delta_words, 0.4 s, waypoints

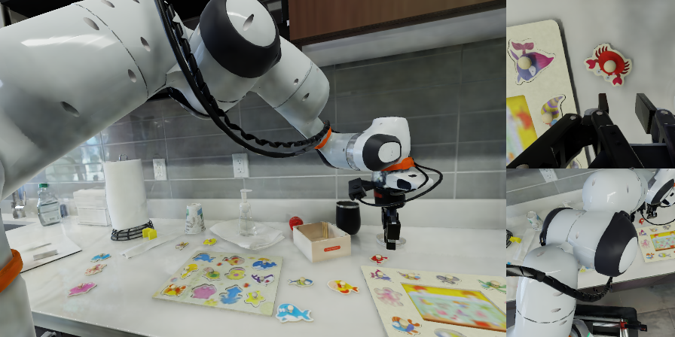R 366 296 553, 4 100 4, 43 -5 90, 29. Camera 352, -1 11 99, 100 7 0

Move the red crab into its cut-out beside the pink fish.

R left 27 down 23 away 8 tipnear 3 cw 1 tipleft 2 open 1
